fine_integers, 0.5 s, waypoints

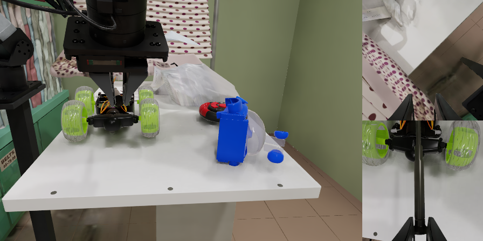R 299 -138 106, -8 45 -89, 99 12 -3, 14. L 138 304 220, 41 -10 -90, -70 -67 -25, 21. Camera 332 -467 195, 14 92 -36, 99 -14 3
29949,-13768,10601,-18277,-20441,-4081,1388,13763,30440,22028,-27168,12397,-6554,2076

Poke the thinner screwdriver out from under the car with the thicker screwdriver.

28804,-15907,11524,-18146,-20260,-4637,0,13754,30445,22049,-27164,12398,-6544,2030
